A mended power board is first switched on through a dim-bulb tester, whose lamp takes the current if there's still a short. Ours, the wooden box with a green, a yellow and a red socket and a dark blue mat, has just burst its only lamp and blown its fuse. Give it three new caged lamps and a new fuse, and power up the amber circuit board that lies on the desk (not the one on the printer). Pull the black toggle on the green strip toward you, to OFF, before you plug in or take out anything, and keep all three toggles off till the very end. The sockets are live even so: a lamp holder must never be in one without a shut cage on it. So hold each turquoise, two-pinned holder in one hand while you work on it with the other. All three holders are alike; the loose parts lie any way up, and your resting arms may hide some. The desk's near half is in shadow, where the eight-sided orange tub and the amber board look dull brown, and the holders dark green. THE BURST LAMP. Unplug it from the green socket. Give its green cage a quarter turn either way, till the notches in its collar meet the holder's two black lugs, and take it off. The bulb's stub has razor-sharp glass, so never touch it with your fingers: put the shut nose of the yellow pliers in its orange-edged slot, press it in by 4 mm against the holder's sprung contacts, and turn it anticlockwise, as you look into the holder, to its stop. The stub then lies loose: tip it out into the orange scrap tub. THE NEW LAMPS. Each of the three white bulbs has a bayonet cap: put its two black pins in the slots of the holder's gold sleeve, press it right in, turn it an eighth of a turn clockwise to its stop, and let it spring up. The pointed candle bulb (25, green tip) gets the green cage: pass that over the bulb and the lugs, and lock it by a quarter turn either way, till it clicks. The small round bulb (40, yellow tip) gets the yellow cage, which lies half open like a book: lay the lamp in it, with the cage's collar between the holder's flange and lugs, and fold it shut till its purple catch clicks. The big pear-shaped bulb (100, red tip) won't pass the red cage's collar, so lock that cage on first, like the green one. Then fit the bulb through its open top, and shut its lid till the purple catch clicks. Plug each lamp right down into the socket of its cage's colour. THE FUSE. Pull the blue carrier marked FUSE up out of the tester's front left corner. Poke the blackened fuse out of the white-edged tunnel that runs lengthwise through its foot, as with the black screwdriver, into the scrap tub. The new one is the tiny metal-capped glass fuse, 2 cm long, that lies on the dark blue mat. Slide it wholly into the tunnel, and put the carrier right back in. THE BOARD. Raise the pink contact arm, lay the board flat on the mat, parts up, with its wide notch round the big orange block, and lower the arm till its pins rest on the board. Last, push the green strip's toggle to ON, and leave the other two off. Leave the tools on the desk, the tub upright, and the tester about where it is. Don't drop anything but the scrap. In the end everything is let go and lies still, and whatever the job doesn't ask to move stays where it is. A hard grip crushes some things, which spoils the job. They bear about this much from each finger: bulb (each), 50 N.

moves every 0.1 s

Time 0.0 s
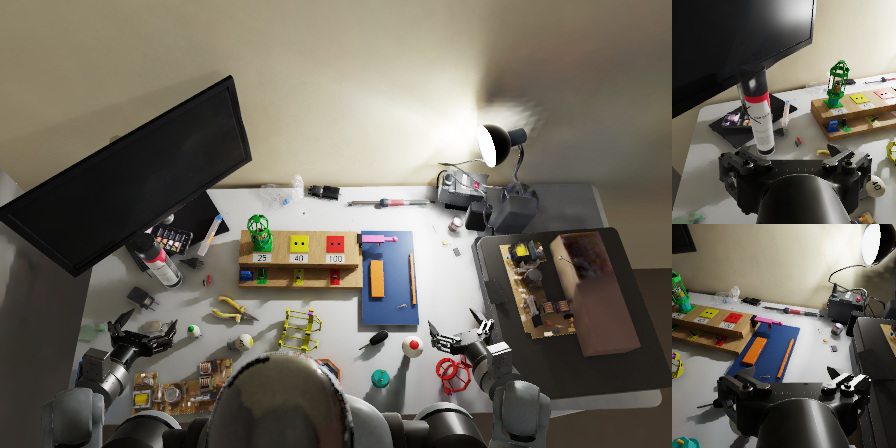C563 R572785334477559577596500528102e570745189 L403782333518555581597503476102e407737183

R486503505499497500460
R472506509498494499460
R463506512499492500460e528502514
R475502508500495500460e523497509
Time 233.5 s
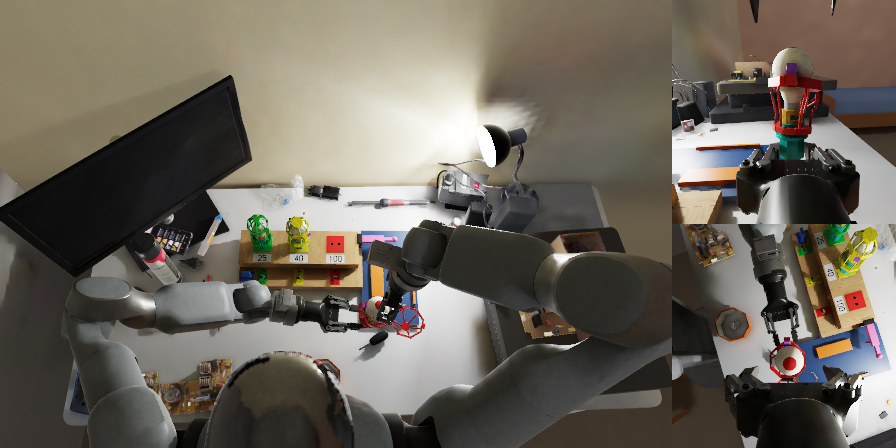C563 R531767335484599503528501596092e582623289 L530806335598521493493501400034e388733317

R502507499
R501507499
R500506499
R500504499e491498503
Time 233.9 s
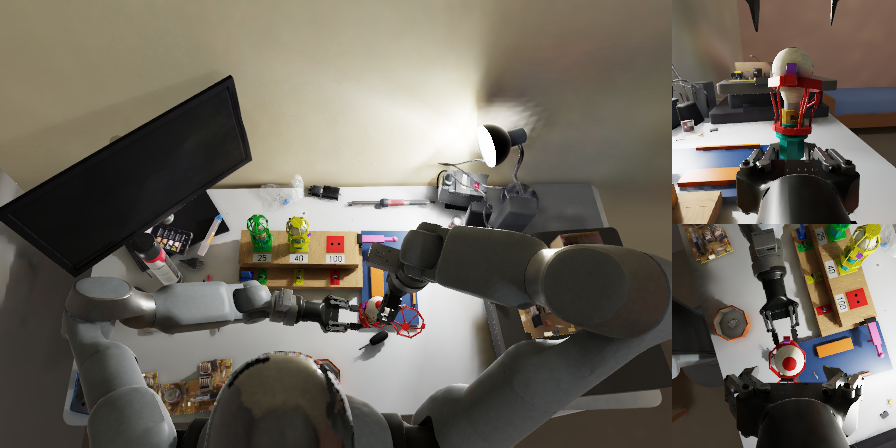C563 R531769335485599503528501596092e579623291 L530806335598521493493501400034e388733317

Re491497501 Le498503496
R502501500 Le498503496
hold
L499501501
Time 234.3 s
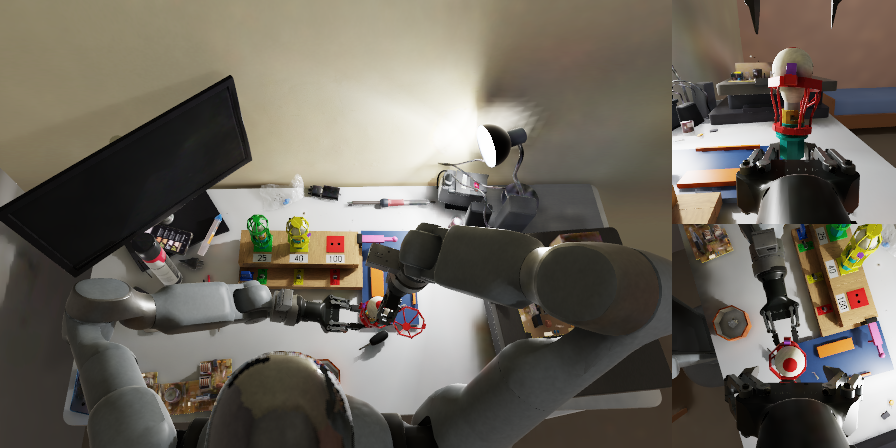C563 R532770334485599503528501596092e578622292 L530806335598521493493501400034e387734317

hold
hold
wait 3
R502512497503501503500
R505524495507501506500
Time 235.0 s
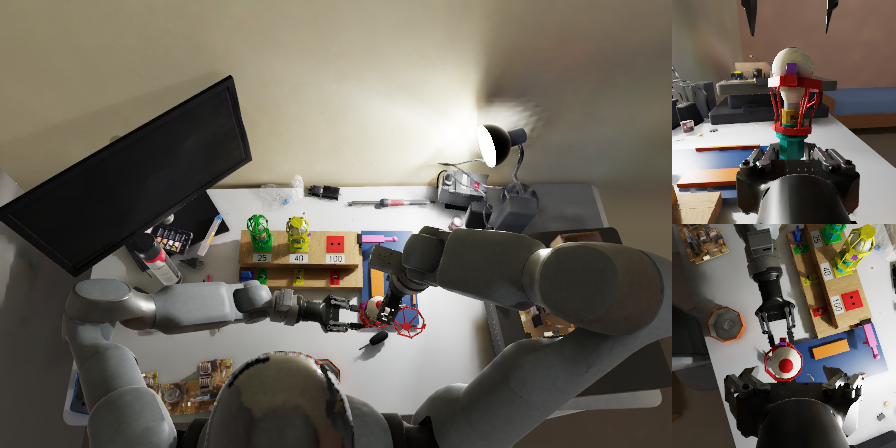C563 R532772336483598508528497596092e579624292 L530806335598521493493501400034e387734317

R504529489504501506500
R500525490501501504500
R499515495
R498513496e508512512
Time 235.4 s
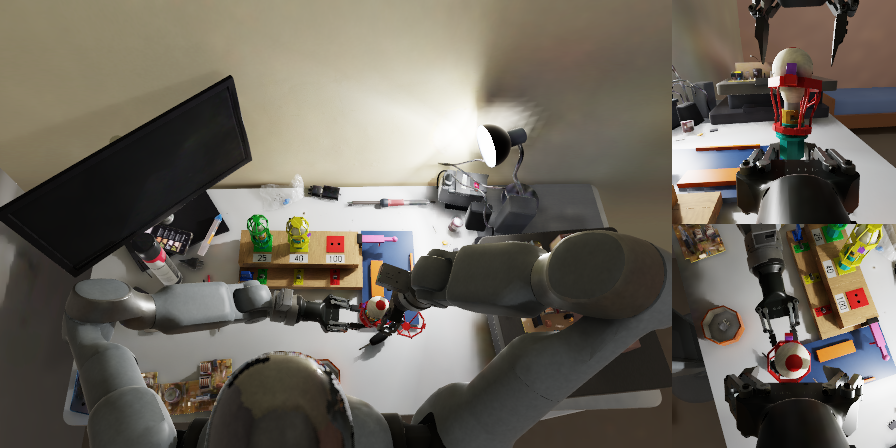C563 R533781333478597511529495596092e584629297 L530806335598521493493501400034e387734317

R497513499e507513513
R496513500
R497507501
R498505501
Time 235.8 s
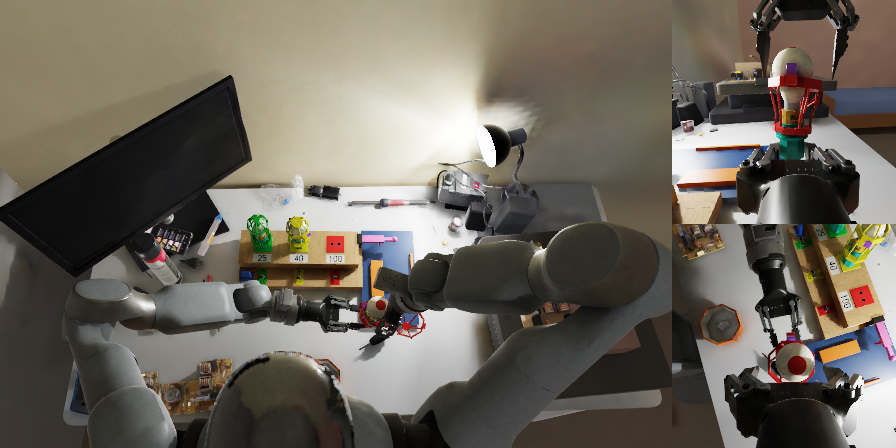C563 R532784333478597511529496596092e586632301 L530806335598521493493501400034e387734317

R497505501
R497507501
R497507502
R498506502
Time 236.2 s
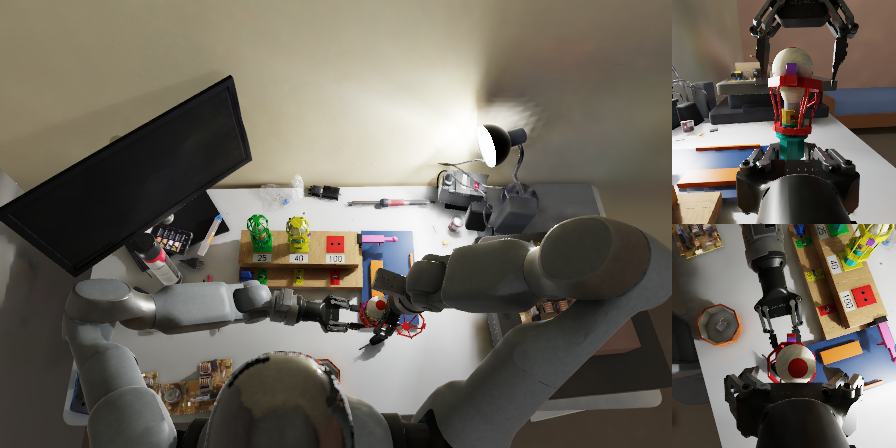C563 R531787333478597511529496596092e585634304 L530806335598521493493501400034e387734317

R498506502
R498504501
R498502500500500500460
R499500501500500500460
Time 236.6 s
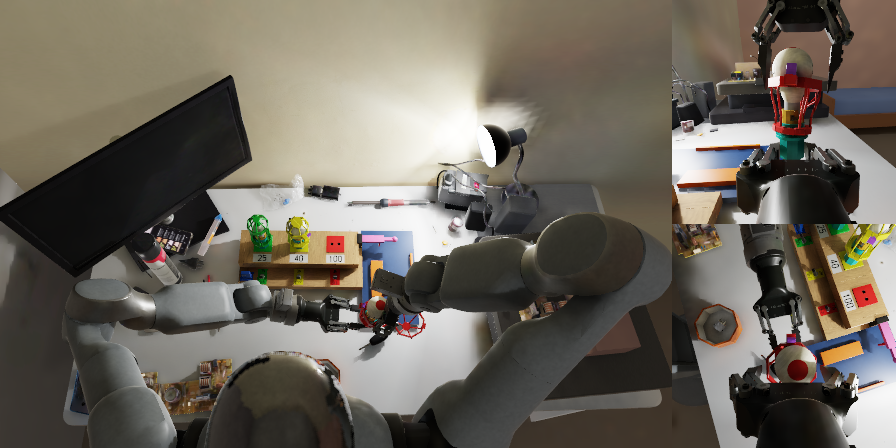C563 R531788334478597511529496595077e585635306 L530806335598521493493501400034e387734317

R499500500500500500460
R499500500500500500460
R499500500500500500460
R499500500500500500460
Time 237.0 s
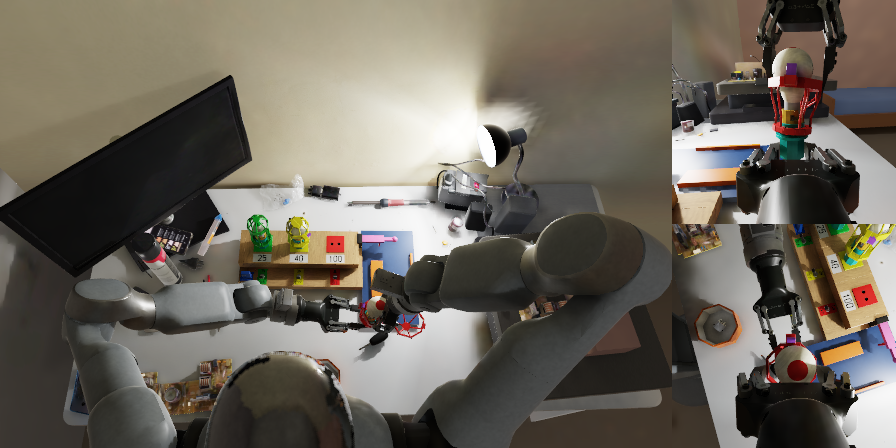C563 R531788334478597511529496595070e584635306 L530806335598521493493501400034e387734317

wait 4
R498501501498499498490
R497502503496497495490
R496503504496496494490
R496503504496496494490
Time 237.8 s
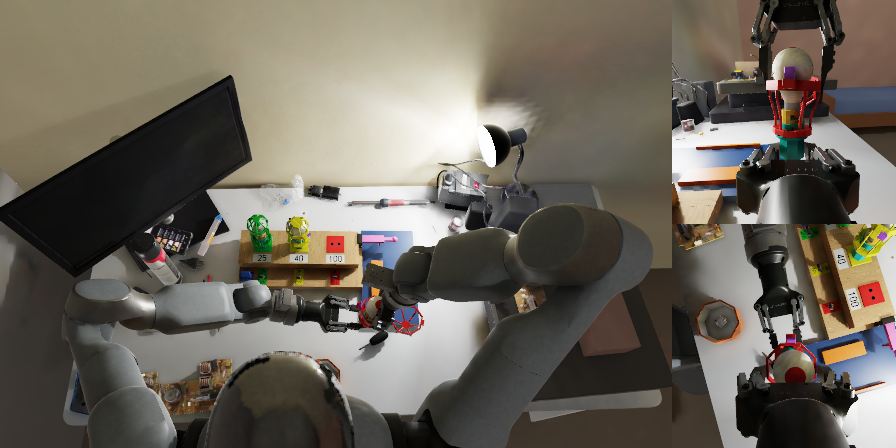C563 R530789334484599505526499597070e579635309 L530806335597521493493501400034e387734317

R498502503499490496490
R499501502501484498490
R500500501502482499490
R500500501503482500490e504502500
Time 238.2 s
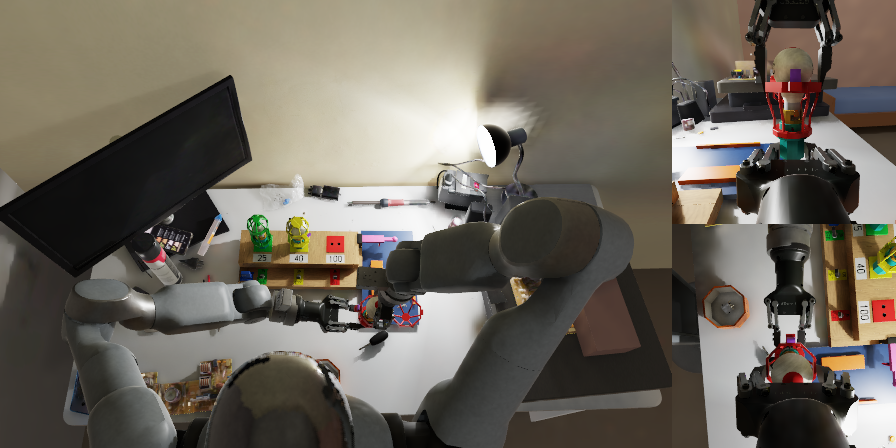C563 R529789335487599503503497600070e574634311 L530807335597522493493501400034e387734317

R501500501503482500490e507503500 L501498499
R501500500503482500490
R500500501503482499490
R500500501502482499490
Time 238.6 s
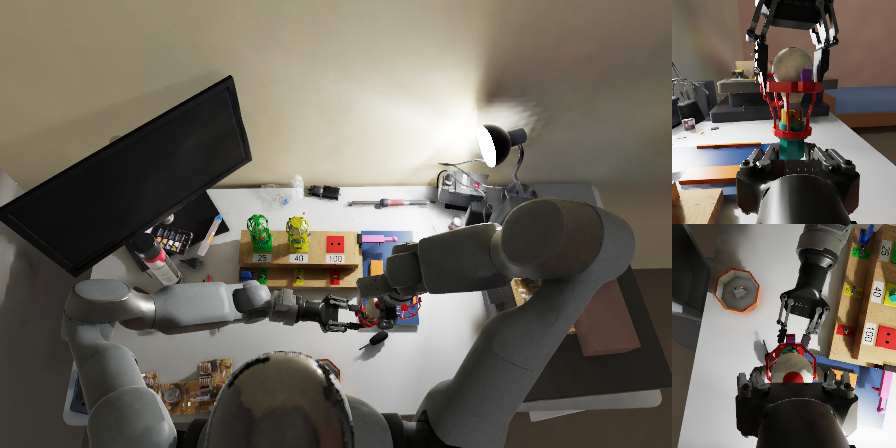C563 R529789335487599504476493597070e575634311 L530807336597522493493501400034e387734317

R501500501502481499490e503502500
R501500501503482500490e507503499
R500500501503483500490
R500500501503482500490
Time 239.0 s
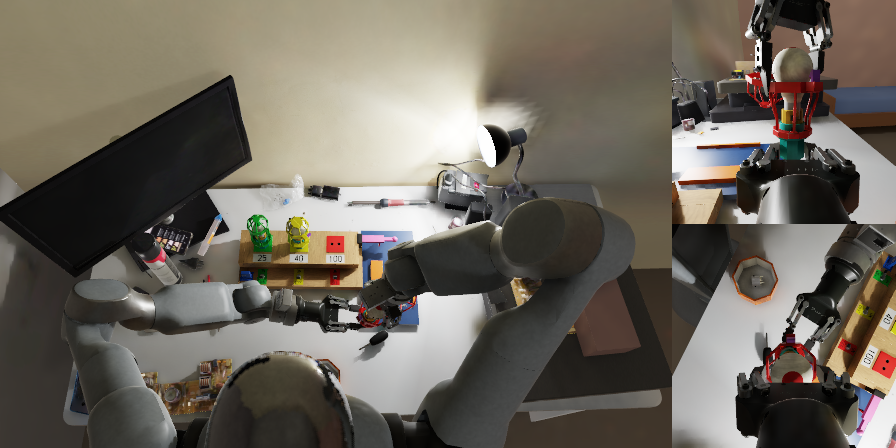C563 R529789335486599504451490587070e575634311 L530806335597522493493501400034e387734317

R501500501503481499490
R501500501503482499490e505502500
R501499501503482499490e509504500
R500500501502482500490
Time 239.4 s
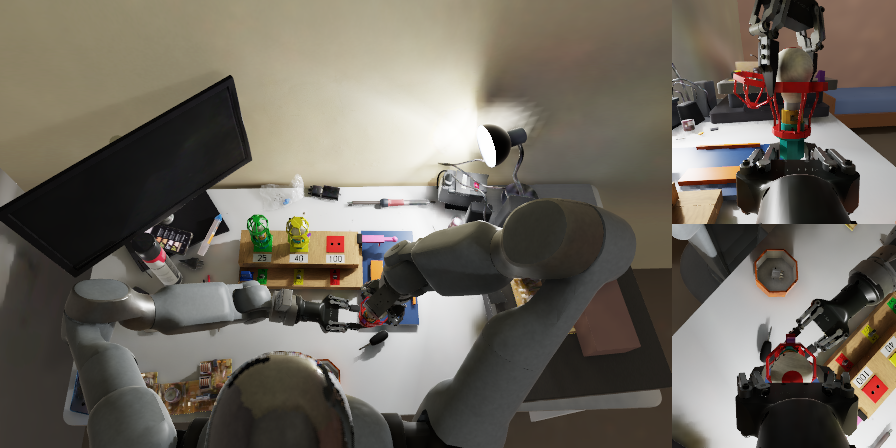C563 R529789335487599504429488569070e575634311 L530806335597521493493501400034e387734317

R500500501502482500490
R500500502503482500490
R500500502503482499490
R500500501503482499490e507503500
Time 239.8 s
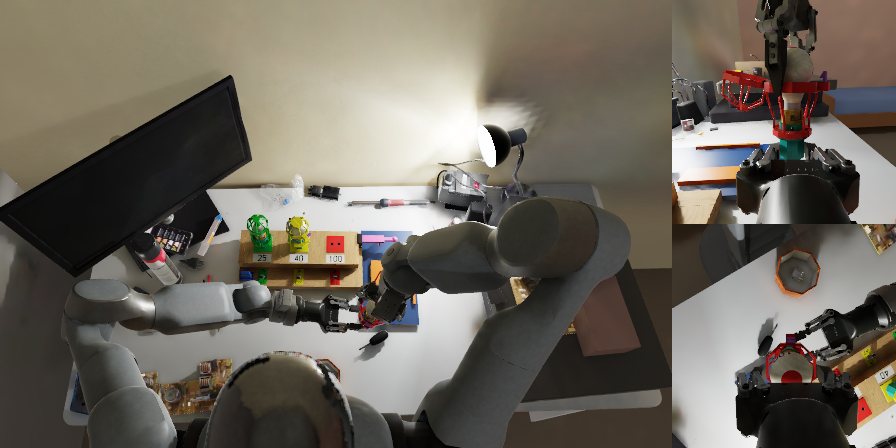C563 R529789335487599503413487547070e574634311 L530806335597521493493501400034e387734317

R500499501503482500490e511504499
R500500501503482500490
R500500501503482500490
R500499501503482500490
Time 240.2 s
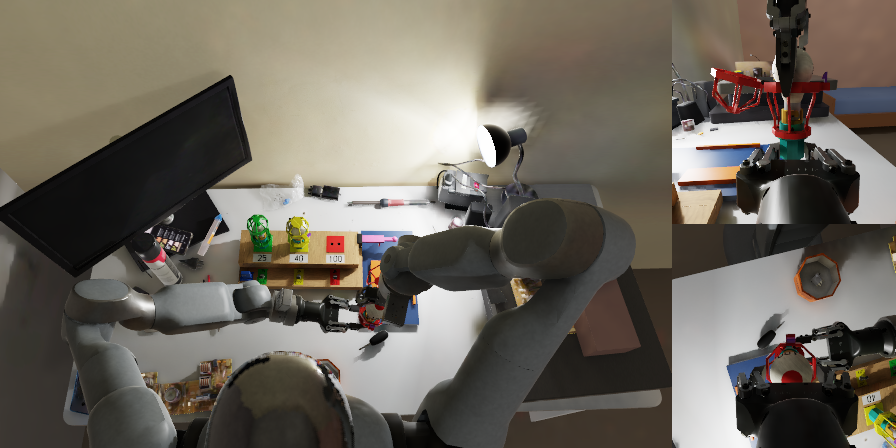C563 R529789335486599504403486521070e575634311 L530806335597521493493501400034e387734317

R500499501503482500490e506502499
R500499501503482499490e508503499
R500497501501490500490
R500494501
